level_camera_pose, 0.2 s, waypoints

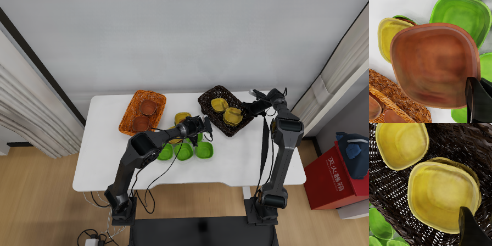R 318 1031 652, -41 90 16, 88 44 -17, 24. L 19 1007 521, -11 95 31, 25 32 -91, 4. Camera 1152, -1 87 50, 100 1 0
R579758413459590516588544483024 L505752380489595531525532409004

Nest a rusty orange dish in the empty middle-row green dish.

R579758413459590516588544483025 L510762379490594532521534408000
